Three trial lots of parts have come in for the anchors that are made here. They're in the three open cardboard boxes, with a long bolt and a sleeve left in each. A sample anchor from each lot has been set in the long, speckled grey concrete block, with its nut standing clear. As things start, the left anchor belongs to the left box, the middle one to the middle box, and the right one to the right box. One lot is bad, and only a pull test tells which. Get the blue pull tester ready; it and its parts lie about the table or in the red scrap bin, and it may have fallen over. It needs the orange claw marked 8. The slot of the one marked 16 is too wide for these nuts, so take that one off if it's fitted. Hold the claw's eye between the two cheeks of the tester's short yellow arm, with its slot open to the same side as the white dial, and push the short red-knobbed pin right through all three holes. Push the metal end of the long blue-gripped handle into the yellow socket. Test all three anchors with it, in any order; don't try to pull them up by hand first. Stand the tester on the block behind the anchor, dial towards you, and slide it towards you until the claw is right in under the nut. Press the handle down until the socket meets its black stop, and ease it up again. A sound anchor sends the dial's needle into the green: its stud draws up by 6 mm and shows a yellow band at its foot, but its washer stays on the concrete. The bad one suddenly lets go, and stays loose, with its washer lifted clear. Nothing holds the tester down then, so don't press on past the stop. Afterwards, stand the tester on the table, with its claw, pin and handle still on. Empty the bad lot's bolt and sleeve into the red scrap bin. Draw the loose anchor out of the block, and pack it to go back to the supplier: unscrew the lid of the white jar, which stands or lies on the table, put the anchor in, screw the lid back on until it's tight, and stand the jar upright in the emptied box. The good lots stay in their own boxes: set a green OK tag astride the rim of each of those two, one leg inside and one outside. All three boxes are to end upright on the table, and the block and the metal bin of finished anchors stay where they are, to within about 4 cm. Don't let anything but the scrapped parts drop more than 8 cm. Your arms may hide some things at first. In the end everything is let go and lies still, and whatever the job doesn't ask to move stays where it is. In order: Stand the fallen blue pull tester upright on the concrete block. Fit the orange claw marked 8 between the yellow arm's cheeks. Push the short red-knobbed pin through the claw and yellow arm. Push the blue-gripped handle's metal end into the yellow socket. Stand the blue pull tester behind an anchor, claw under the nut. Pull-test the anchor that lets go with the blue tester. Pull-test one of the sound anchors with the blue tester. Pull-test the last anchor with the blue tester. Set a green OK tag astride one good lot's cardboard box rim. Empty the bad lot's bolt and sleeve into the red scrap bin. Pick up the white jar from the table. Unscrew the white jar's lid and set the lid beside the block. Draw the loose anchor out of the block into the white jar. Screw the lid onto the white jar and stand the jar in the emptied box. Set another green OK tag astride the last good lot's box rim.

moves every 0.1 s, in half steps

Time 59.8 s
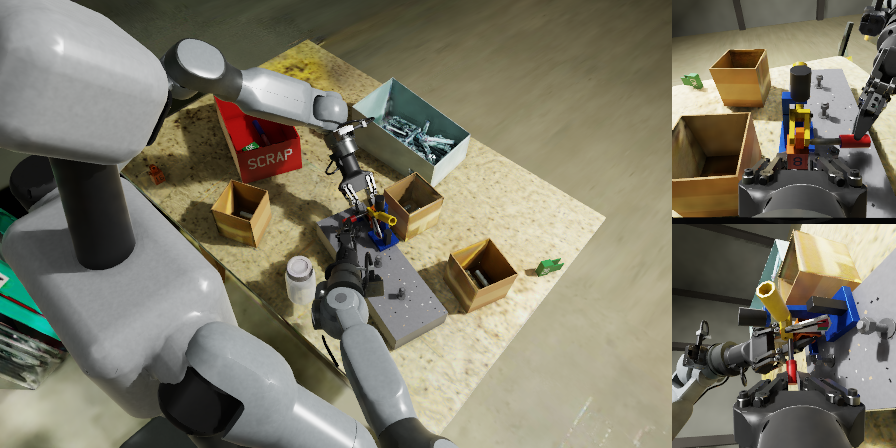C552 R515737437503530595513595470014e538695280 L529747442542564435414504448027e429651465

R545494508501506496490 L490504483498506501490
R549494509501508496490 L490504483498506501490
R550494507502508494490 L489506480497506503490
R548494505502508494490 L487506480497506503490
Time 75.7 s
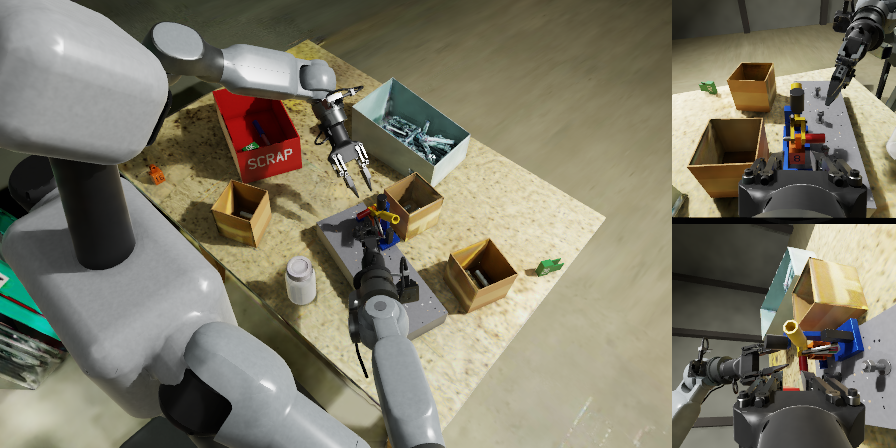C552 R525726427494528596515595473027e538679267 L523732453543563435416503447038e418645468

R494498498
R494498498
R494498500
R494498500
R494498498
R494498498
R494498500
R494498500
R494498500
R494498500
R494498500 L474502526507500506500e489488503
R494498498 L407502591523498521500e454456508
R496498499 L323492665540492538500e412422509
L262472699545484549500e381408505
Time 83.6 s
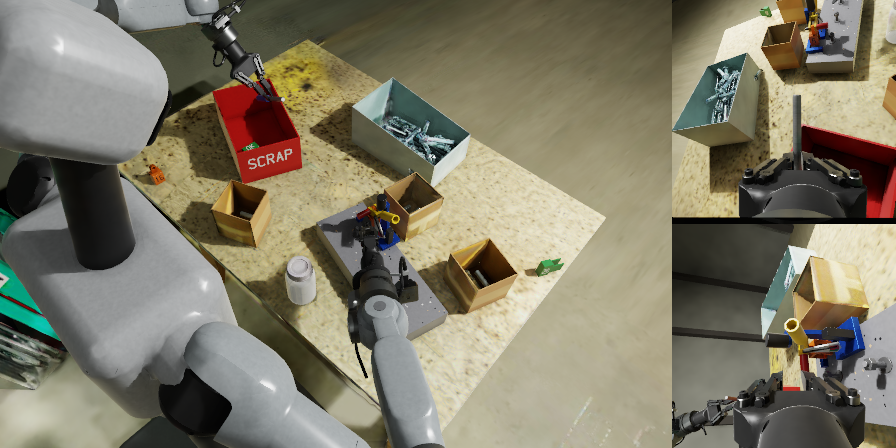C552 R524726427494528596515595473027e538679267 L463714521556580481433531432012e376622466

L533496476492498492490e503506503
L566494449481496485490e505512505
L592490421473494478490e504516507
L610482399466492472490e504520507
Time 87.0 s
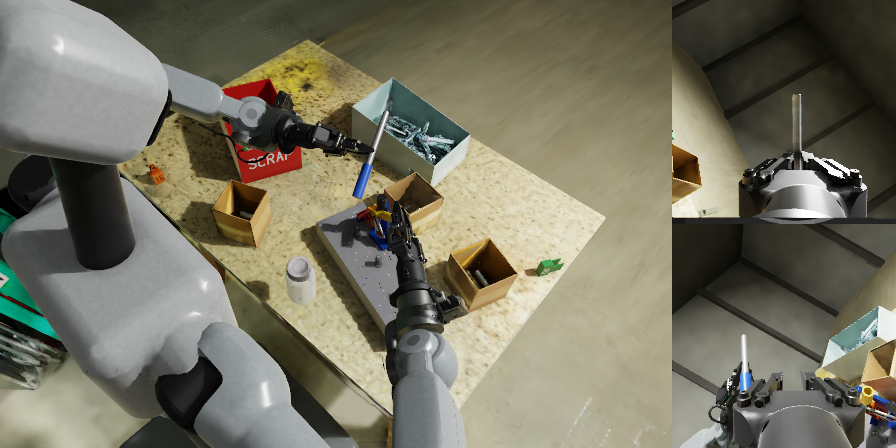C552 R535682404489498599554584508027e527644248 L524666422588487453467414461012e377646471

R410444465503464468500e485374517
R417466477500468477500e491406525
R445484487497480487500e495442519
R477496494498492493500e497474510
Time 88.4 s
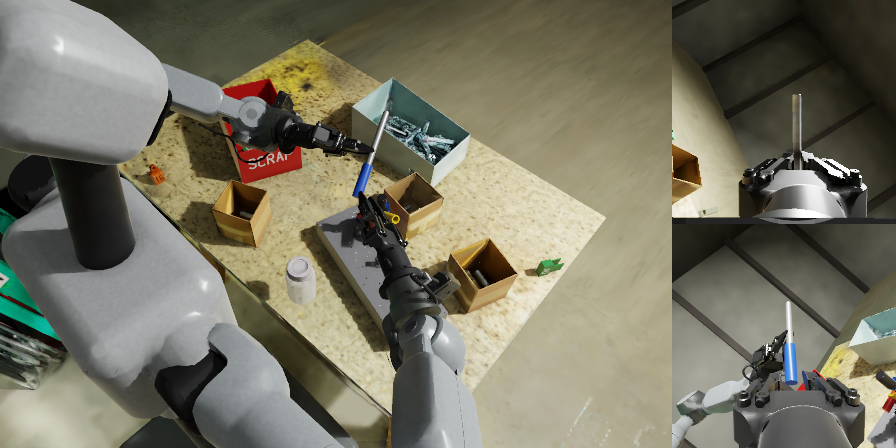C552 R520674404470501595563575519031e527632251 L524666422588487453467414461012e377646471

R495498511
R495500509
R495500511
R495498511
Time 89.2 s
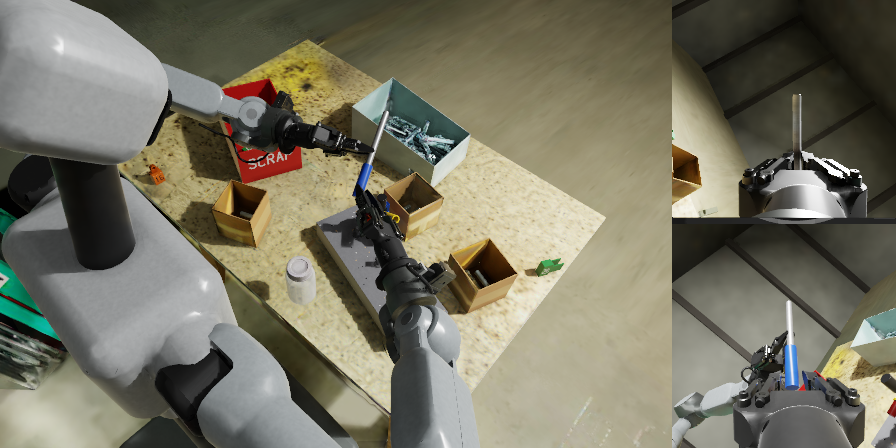C552 R519674408470501595563575519031e529641250 L524666422588487453467414461012e377646471

R496498505
R496500507
R495500509
R495498509
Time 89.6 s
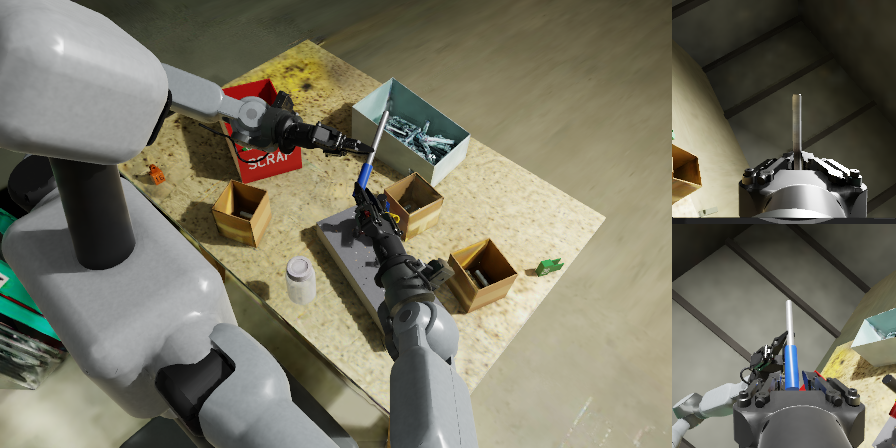C552 R518674409470501595563575519031e529645250 L524666422588487453467414461012e377646471

R495498509
R495498509
R496498507
R497498503501502502468
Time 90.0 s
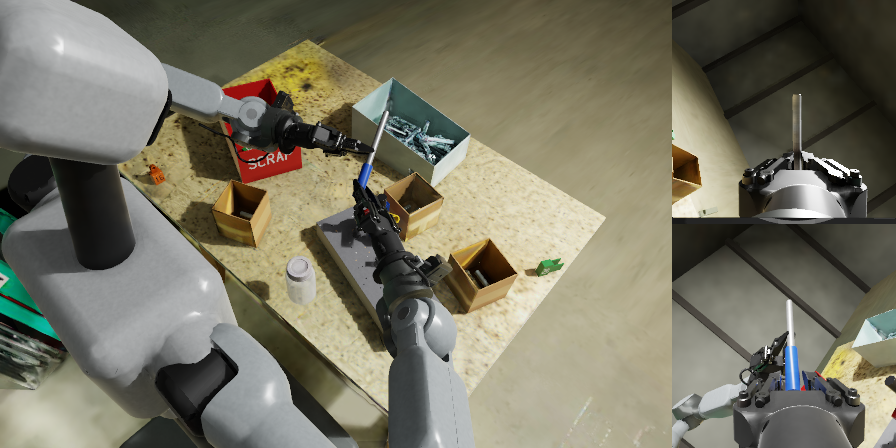C552 R518674411470500596563575519026e530650250 L524666422588487453467414461012e377646471

R498500501499502502468
R496502501498500501480
R496502499500498500481
R496502499500498500481
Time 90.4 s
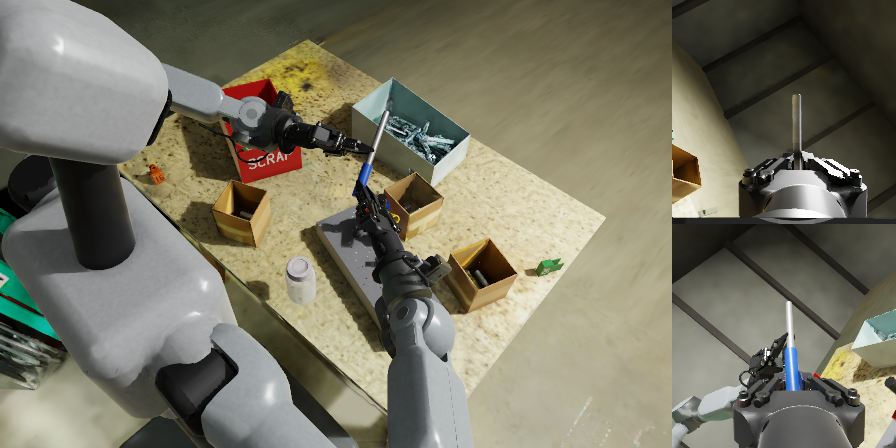C552 R518674411471500596563575519019e530650250 L524666422588487453467414461012e377647471

R496502499500498500481
R496502499
R496502499
R496502499
R496500499
R496500499
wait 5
L500500500500500500515
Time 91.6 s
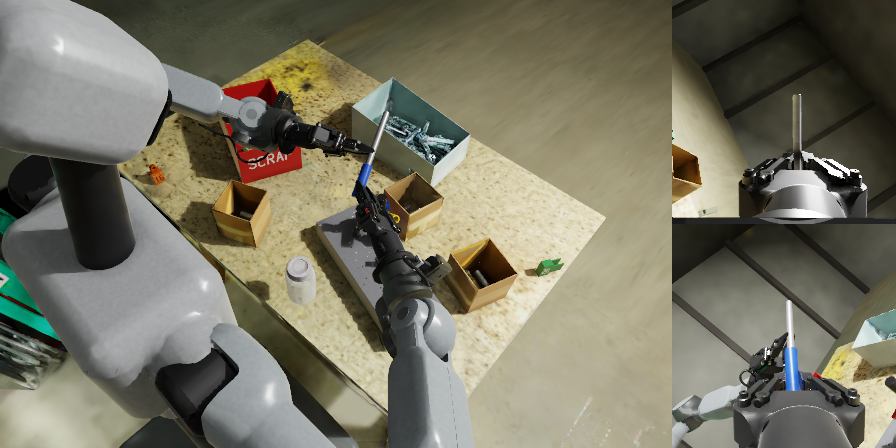C552 R518674411470500595563575519019e530651250 L524666421588487453467414461012e377647471

L500500500500500500515
L500500500500500500512
R504500501
hold
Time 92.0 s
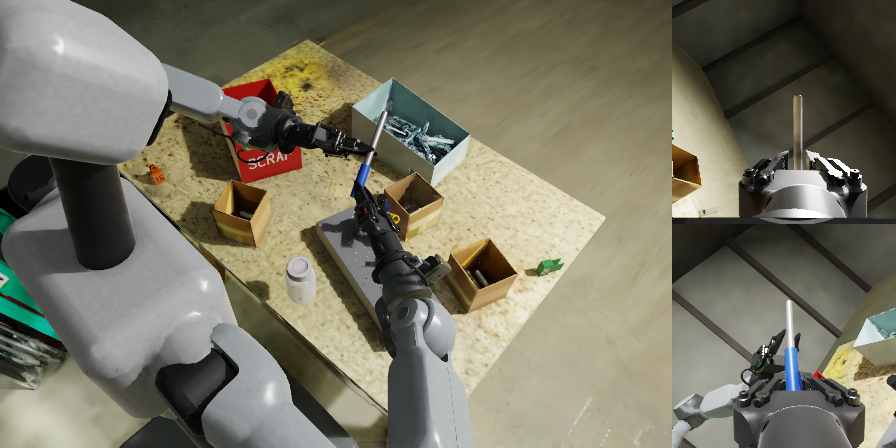C552 R517674411470500595563575520019e530651250 L524666421588487453467414461025e376647471

hold
hold
L495500505500500500519
L488502507500500500519
L486504507500500500512
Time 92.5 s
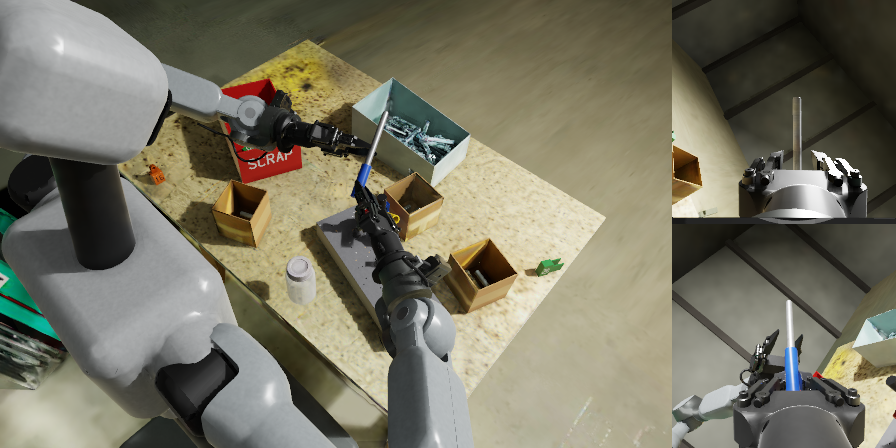C552 R518674411470500595563575519019e530651250 L523666423588487454467414461042e375647471

L486504505
L487504503
L489504503
L489504501
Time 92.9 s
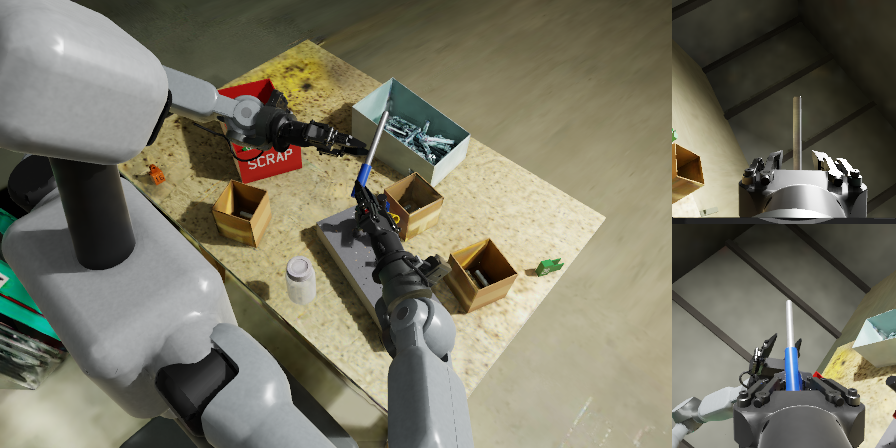C552 R518674411470500595563575519019e530651250 L520666424588487454467414461043e373647471

L489502503
L489502503
L491502502
L491504502
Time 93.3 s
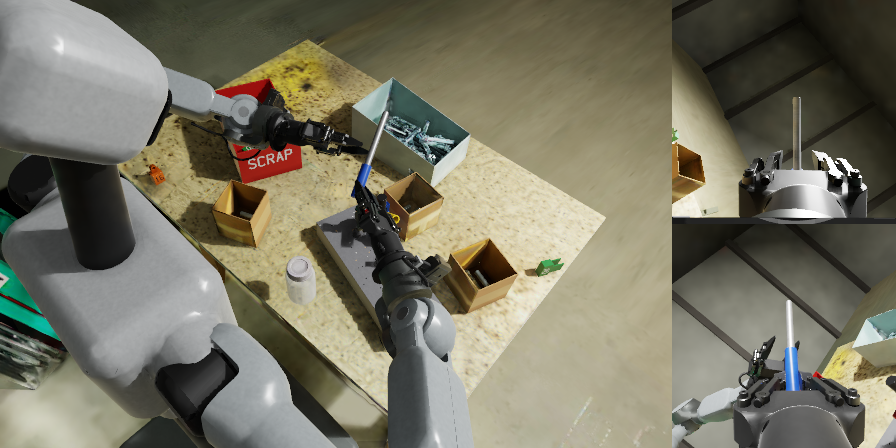C552 R518674411470500595563575519019e530651250 L519666424588487454467414461043e371647470

L489504501
L489504503
L491502502
L491502504
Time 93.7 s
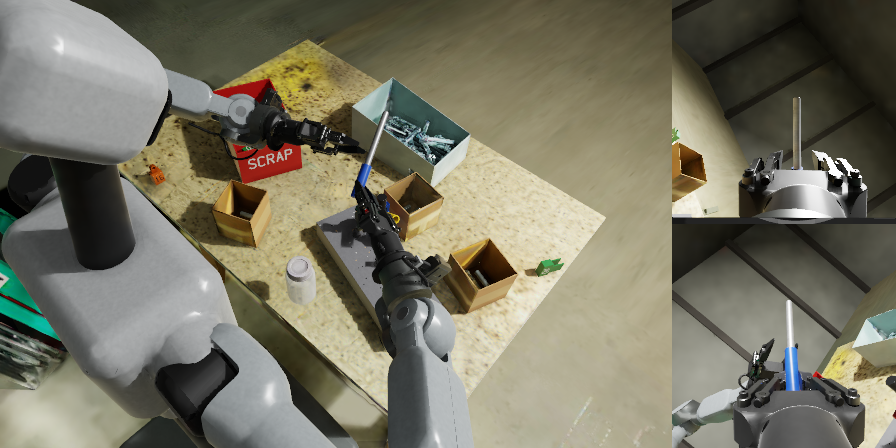C552 R518674411470500595563575519019e530651250 L517667425588487454467414461043e369647470

L489502501
L494502500
L496502499
L496502499
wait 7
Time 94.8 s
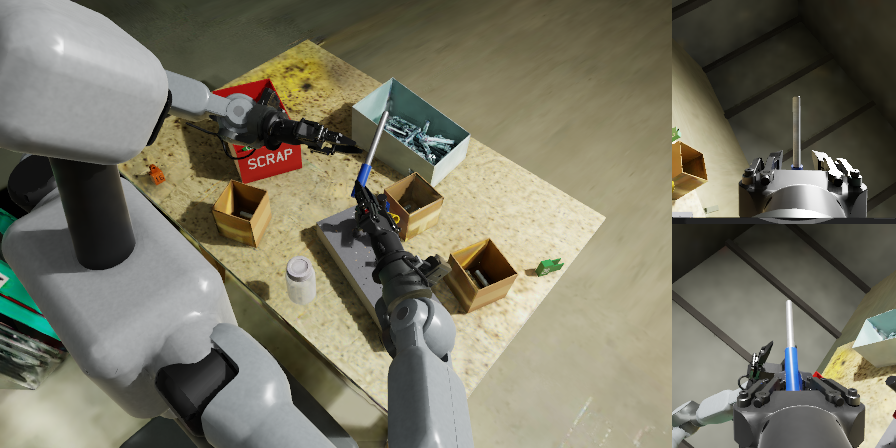C552 R518674411470500595563575519019e530651250 L516667426588487453467414461043e368647470

Re500498500
R498498499501498498490e500502500
R494494498502496494490e499506498
R493492496505494491490e499512498
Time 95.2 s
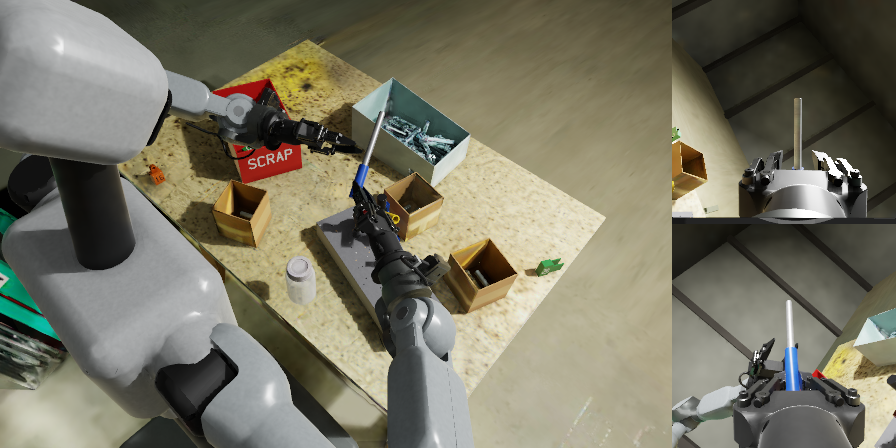C552 R516674410468501595564573521019e530652250 L516667426588487453467414461043e368647470

R491490495508492488490e499516498
R491492495508492486490e499520498
R489492495507490483490e500524500
R485494494507486481490e501528502
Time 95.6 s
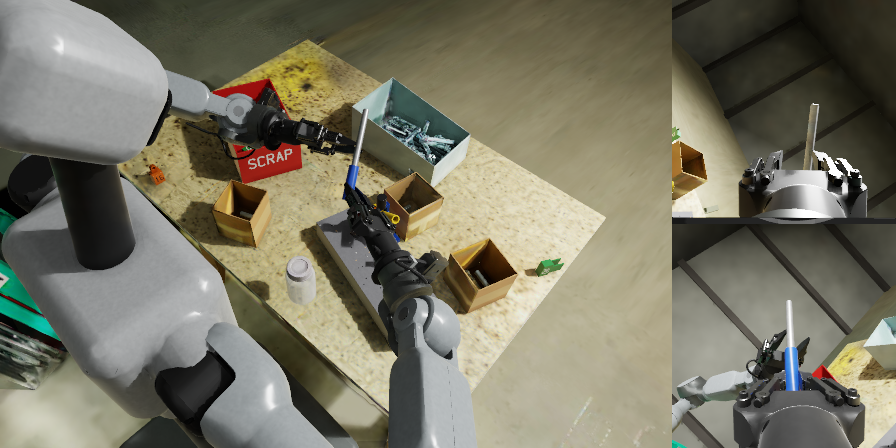C552 R513673409461501592571565529019e530656250 L516667425587487453466414461043e368647470

R483494495508484479490e505532505
R468496495508480477490e508530510 L503502503
R460498495507478475490e512528516 L505502505
R455502496505476472490e515528521 L504502507
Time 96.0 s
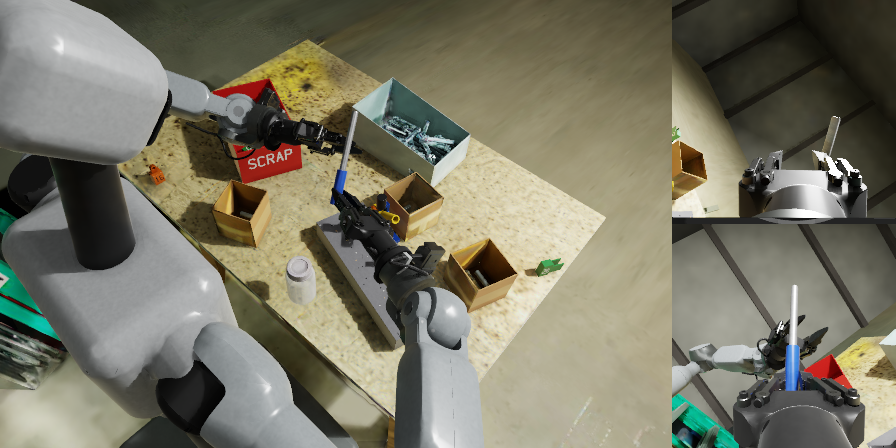C552 R505675408449506586576551541020e531661252 L516667425587487453466414461044e368647470

R469514500503478472490e520526526
R472524503502476469490e524524533
R476530504501476467490e527518538
R480534505497476464490e528510541
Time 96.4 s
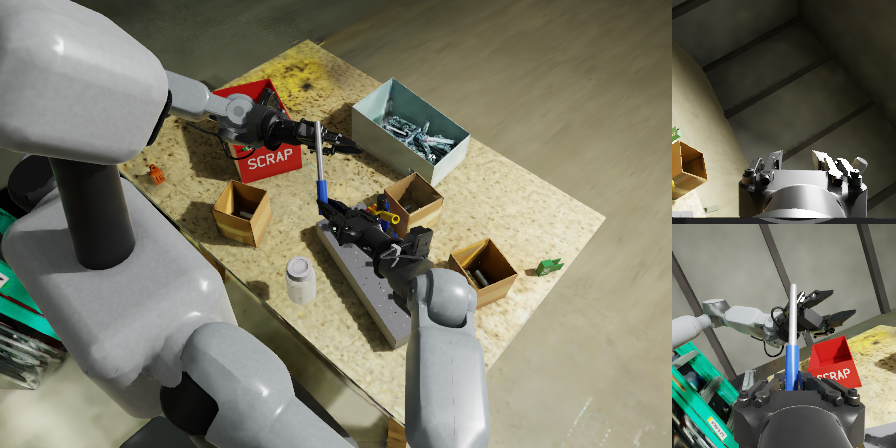C552 R498683408437520575577533555020e536665258 L516667425587487453467414461044e368647470

R486540505494476461490e532502544
R496544505493478459490e531494548
R509548505491480458490e531484548
R522550504489482458490e531476548
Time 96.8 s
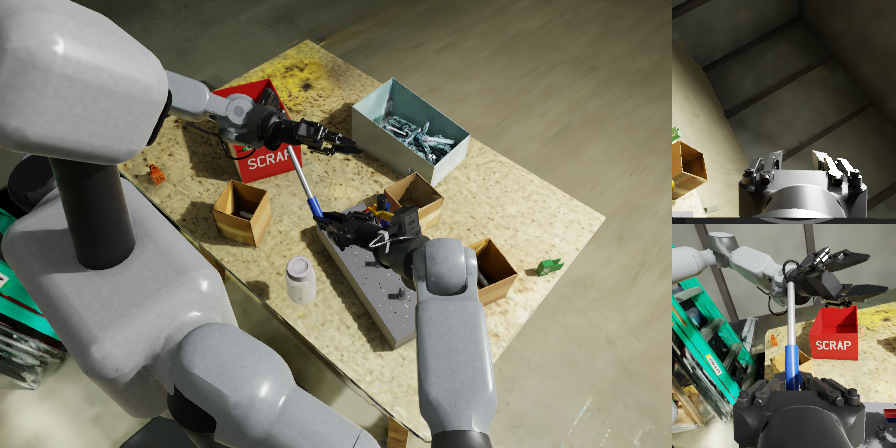C552 R496694407436545562574515566019e542664267 L516667425587487453467414461044e368647470

R536546504487484455490e528466549
R551542502486486453490e526456549
R568536502484490452490e523448546
R583528500482494452490e518444540
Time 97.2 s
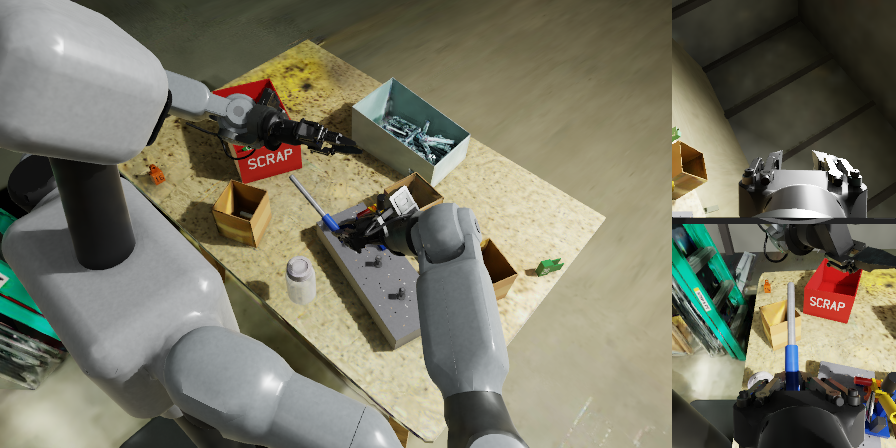C552 R507705407450571549570499572019e547655276 L516667425588487453467414461044e368647470

R594518497484496452490e513440537
R603506495483500454490e509436529
R610496491483504454490e503434526
R613484489485506455490e499434520
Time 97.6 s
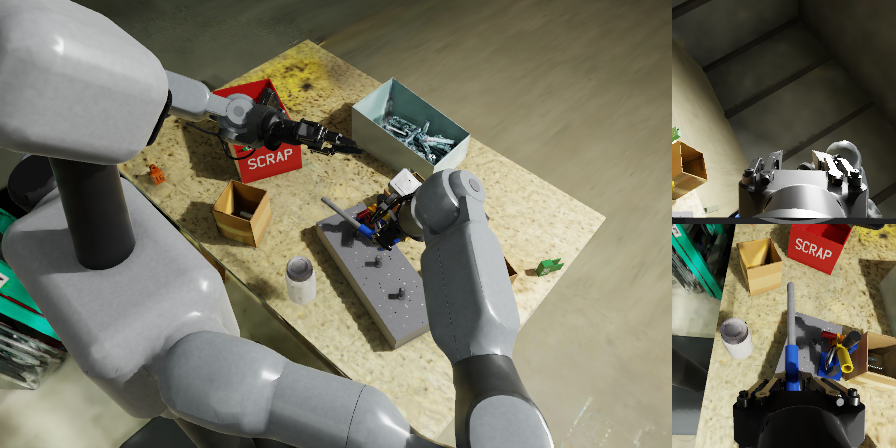C552 R527708404478589539567485573019e548643281 L516667426588487453467414461044e368647470

R609474486486508459490e494436513
R606466483489510464490e491440510
R600462484490510466490e488446505
R592460481491510471490e489452503
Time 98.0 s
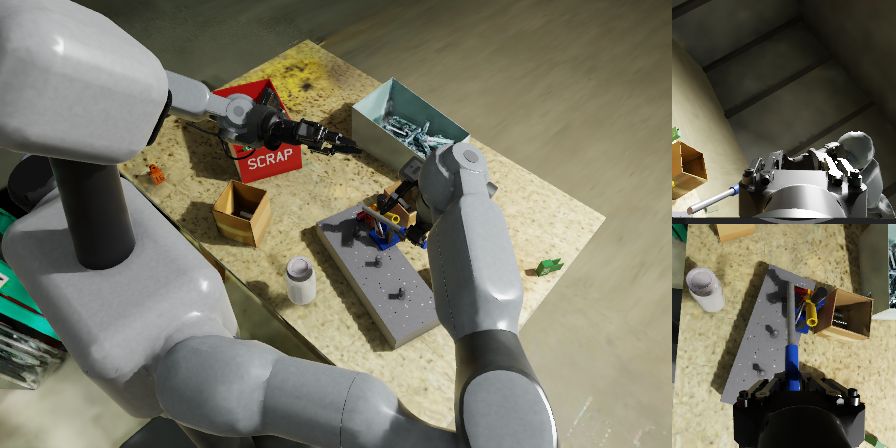C552 R546703400503595531566475571019e546632283 L516667426588487453467414461044e368647470

R577460484494510476490e489460501
R564464486495510480490e490468499
R545472487496508484490e492476500
R529482493498504491490e494486498
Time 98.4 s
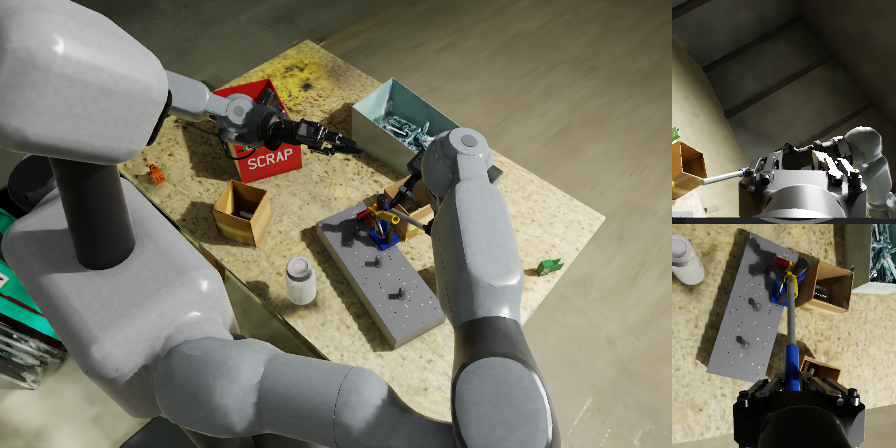C552 R557698397517595527566469569019e545626283 L516667426588487453467414461044e368647470

R515488498e499498498
R506494502
R506496502
R506496502
R504496501
R504496501
R504496501
R504496501
R504496501
R504496501
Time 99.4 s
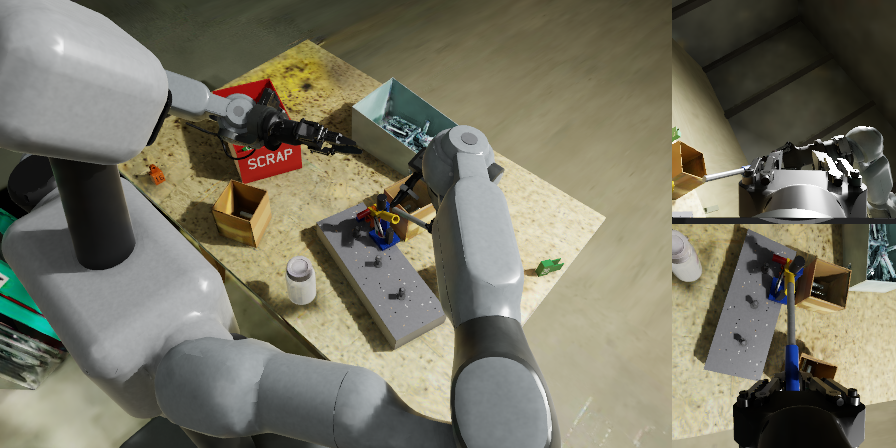C552 R558697397518595527566468568019e544626283 L516667426588487453467414461044e368647470

R504498499
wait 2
L503510497505500504500e502498501
L507538489517500507500e510492503
L511574482534502513500e520486503
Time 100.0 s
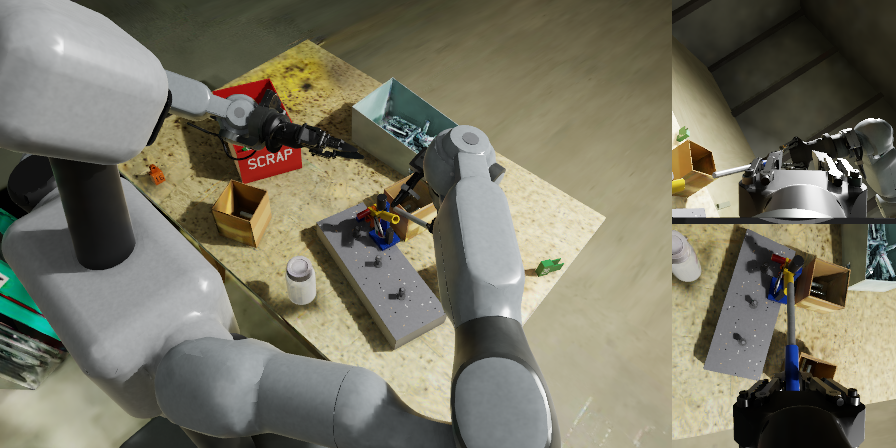C552 R558697397518595527566468568019e544626283 L517673424588495452470417453044e370646470

L512606485547502517500e526480505
L513620497557500518500e532474505
L511628513566498518500e536470504
L510618532571500513500e537466502
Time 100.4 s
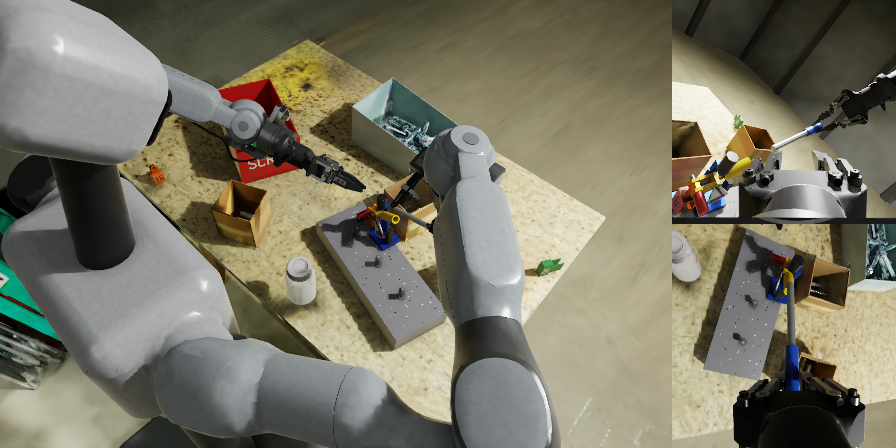C552 R558697397518595527566468568019e544626283 L520699425587526458479443421044e376641471

L508602546570500509500e537464500
L509582558567500504500e535464499
L507560558562500500500e530466496
L508538554552500498500e526470497
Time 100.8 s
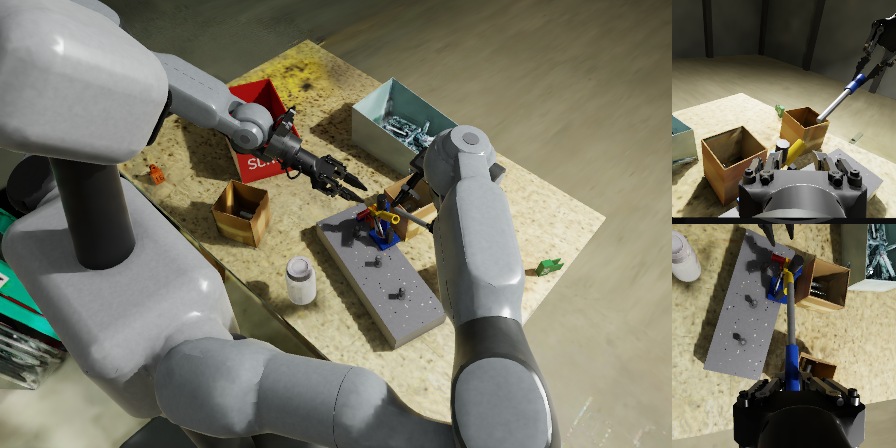C552 R558697397518595527566468568019e544626283 L522714436586544476480486403044e383634470

L506522539540502498500e518478496
L502510523523502500500e511486497
L501502511508500500500e502494499
L499502504
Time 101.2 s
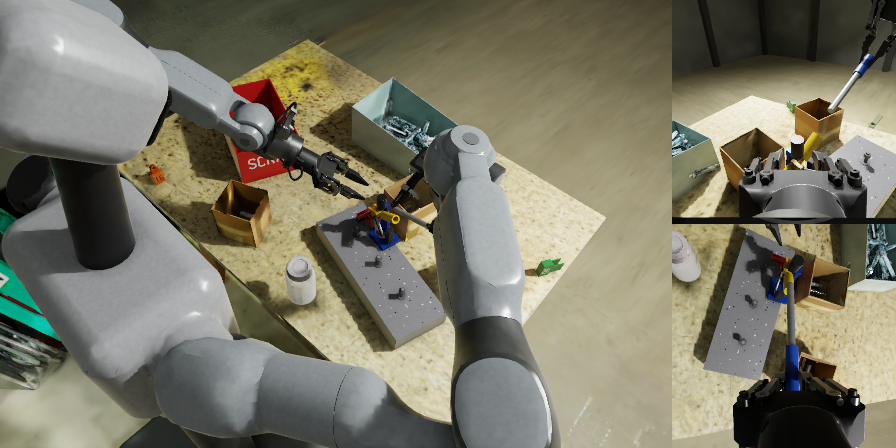C552 R558697397518595527566468568019e544626283 L523716440586547481479500402044e386632470

hold
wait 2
L509506498
L518512496
L520510495
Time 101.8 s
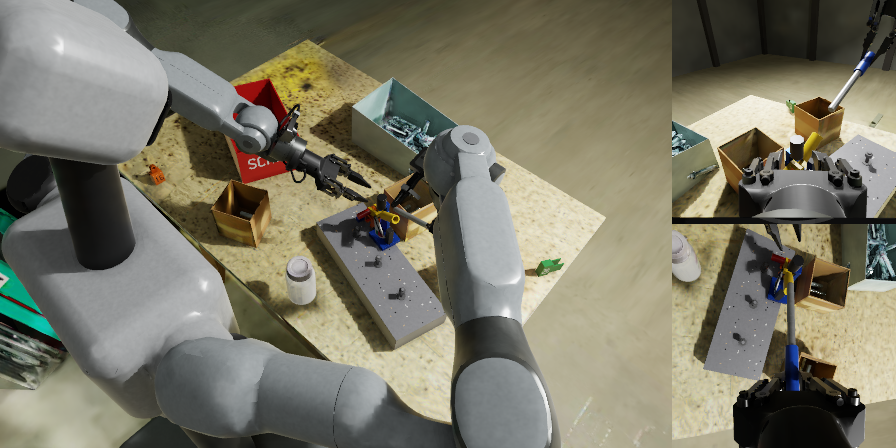C552 R558697397518595527566468568019e544626283 L525718440586547481479500402044e388632470

L519508497
L518508496
L513506499
L510504501
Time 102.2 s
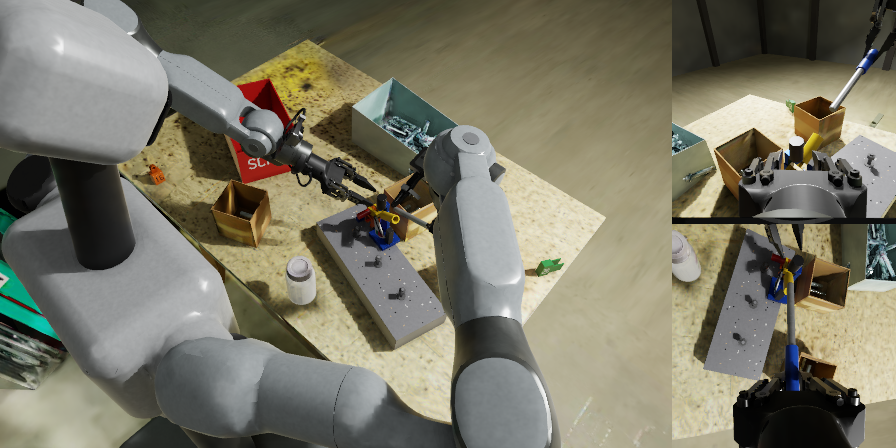C552 R558697397518595527566468568019e544626283 L528720439586547481479500402044e392633470

L513504499
L515504498
L513504499
L510504501
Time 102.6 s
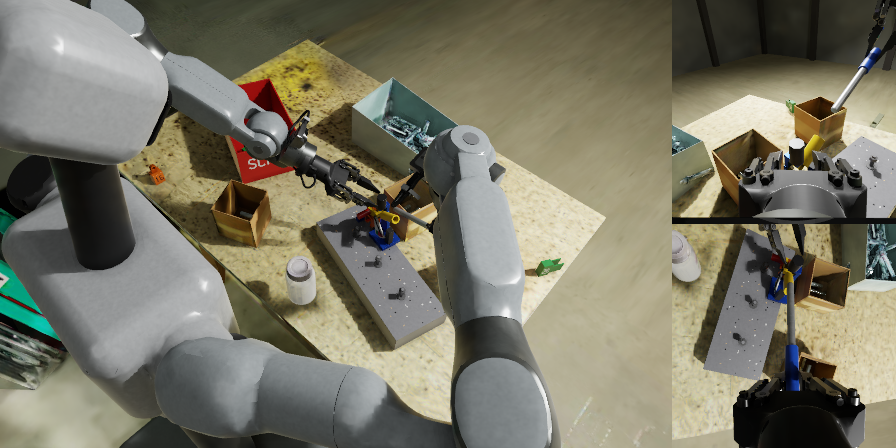C552 R558697397518595527566468568019e544626283 L530721438586547481479500402044e395634471

L510504501
L508502500
L508502500
L508502500
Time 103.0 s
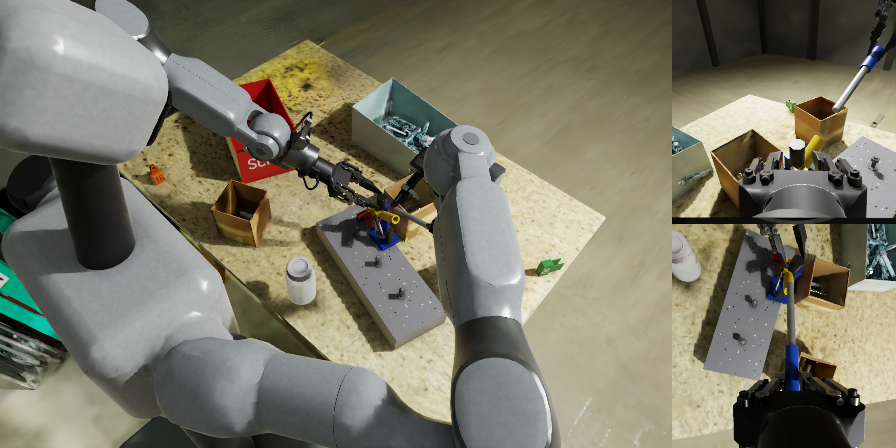C552 R558697397518595527566468568019e544626283 L531721438586547481479500402044e397634471

L511502499
L510502501
L510504501
L508504500
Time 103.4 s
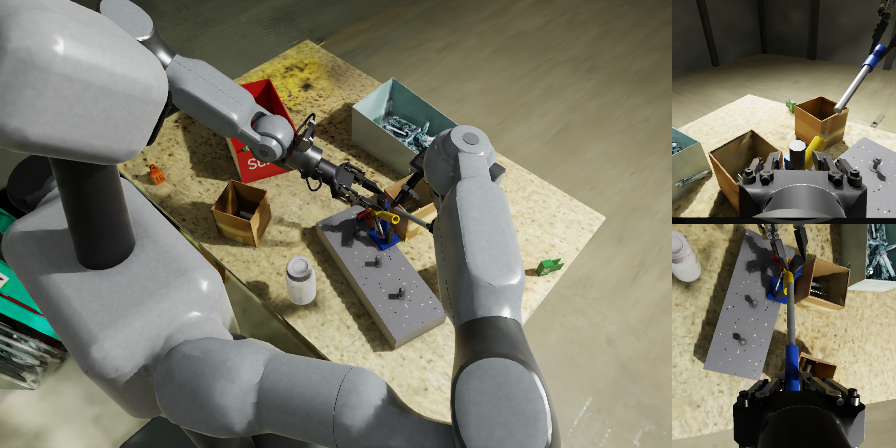C552 R558697397518595527566468568019e544626283 L533722438586547481479500402044e399635471

L509502498
L510502501
L508502500
L506502502500500500460
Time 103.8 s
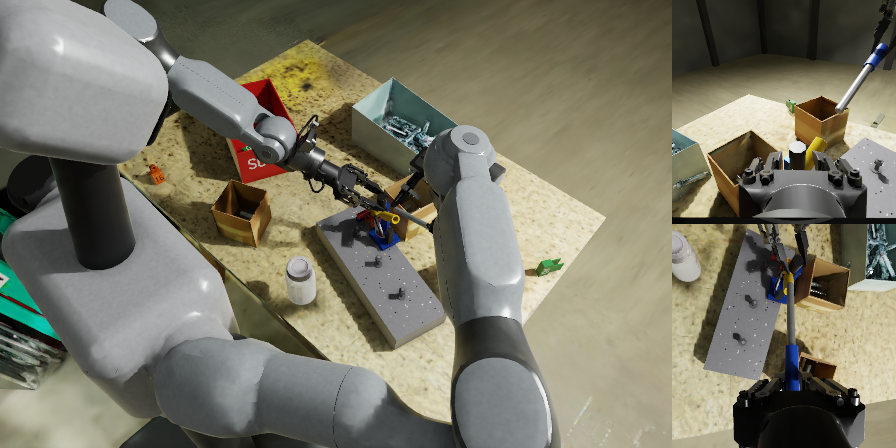C552 R558697397518595527566468568019e544626283 L534723437586547481479500402038e400635471

L502500501500500500460
L502498501500500500468
L502498501500500500479
L502498501500500500479
L502498501500500500479
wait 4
Re490472499
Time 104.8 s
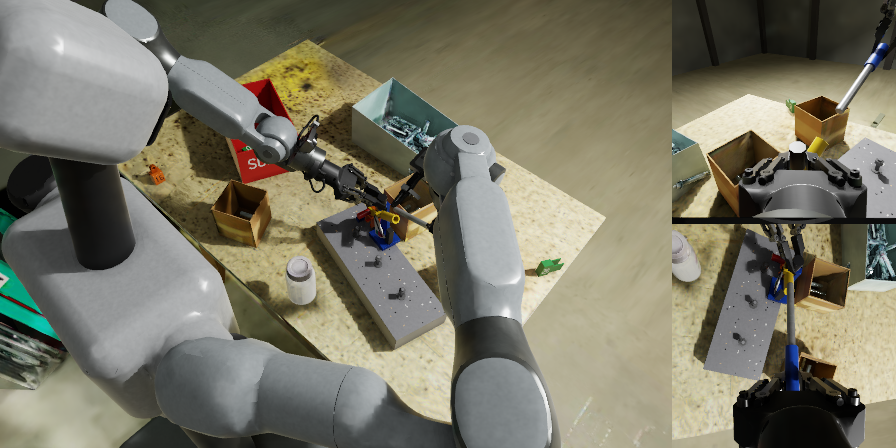C552 R558698397517595527566468568019e544625283 L535723437586547481479500402022e400635470

Re477444502
R504496499e470430504
R505494497e469430508
R507496498e466432511
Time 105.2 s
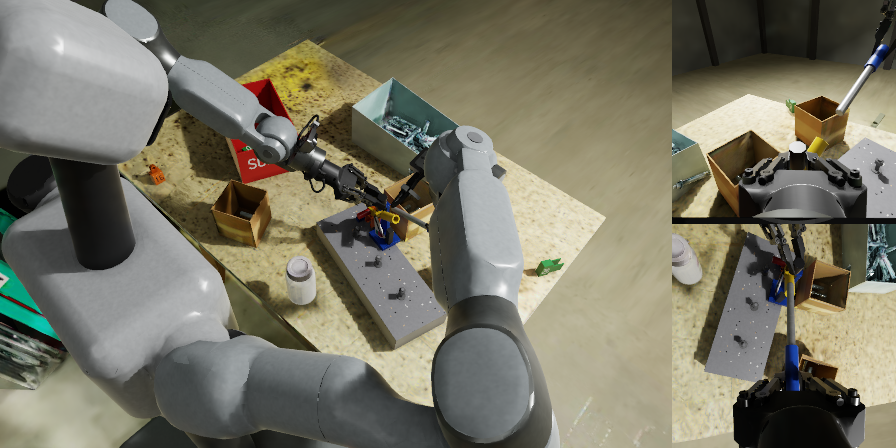C552 R558698398516595528566469568019e539613284 L535723437586547481479500402022e400635470

R505496497e463432515
R505496497e462434519
R507496498e459436520
R505498497e458438524
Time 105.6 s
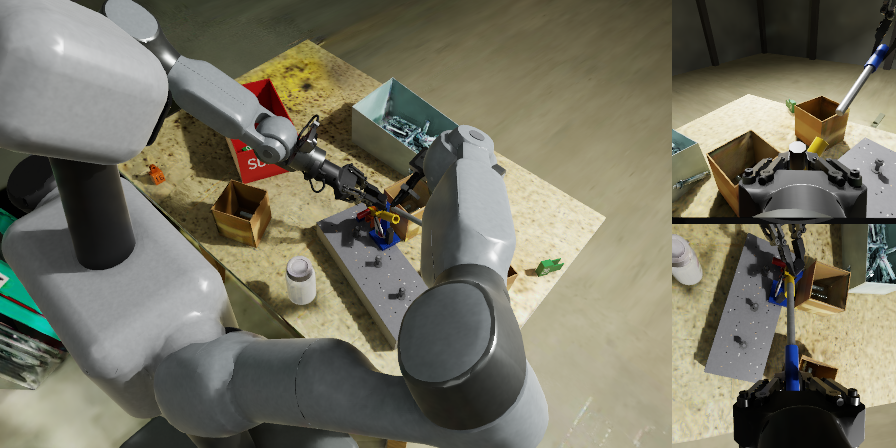C552 R557698398516595528566469568019e531600288 L535723437586547481479500402022e400635470

R507498496e455440527
R507498496e455444529
R507498496e454446531
R505498495e451448534
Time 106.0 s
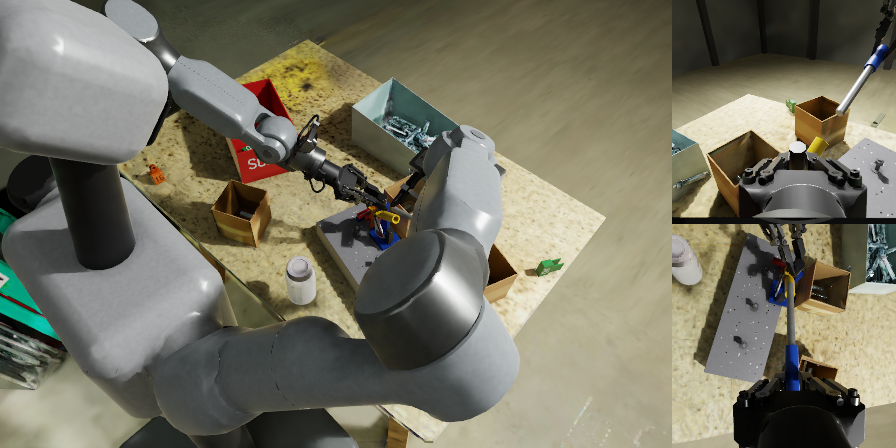C552 R557698398516595528566468568019e523590294 L535723437586547481479500402022e400635470

R507498496e450450538
R505498495e450454540
R506498493e449458542
R507498496e449462544
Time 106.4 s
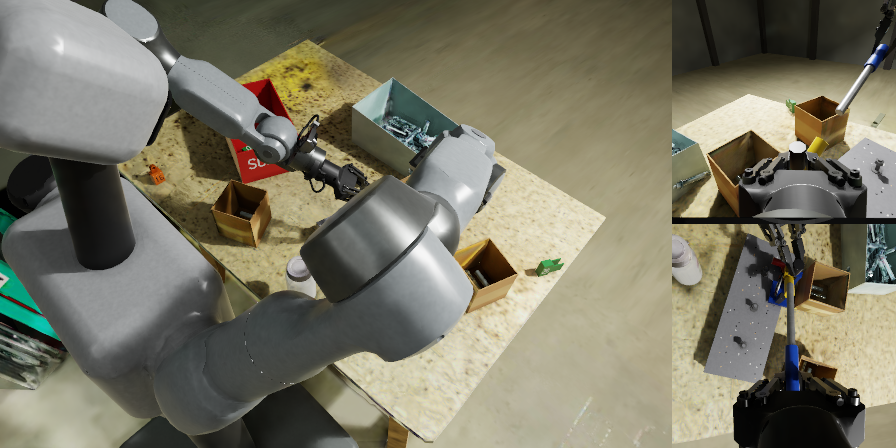C552 R557697398516595528566468568019e513581302 L535723437586547481479500402022e400635470

R505500495e448466548
R507500496e448468548
R508498494
R508498494
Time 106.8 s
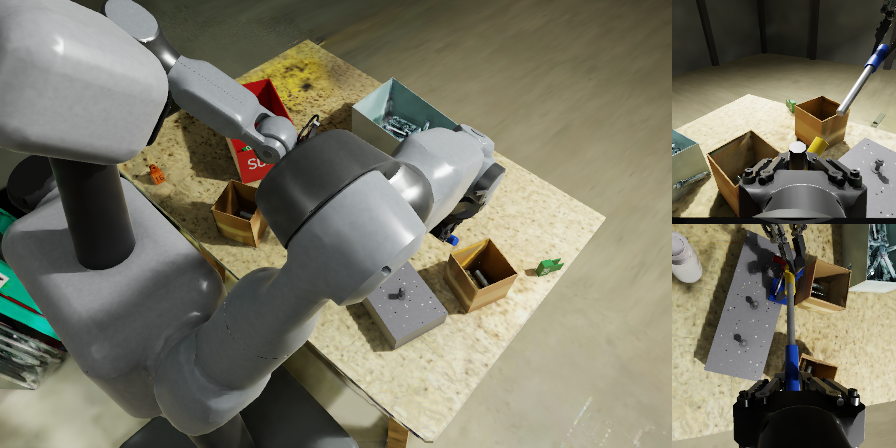C552 R558698397517595527566469568019e506576309 L535723437586547481479500402022e400635470

R502498499
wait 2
R499502502494504492490
R498506506489506487490
R489512509487504488490e494498531
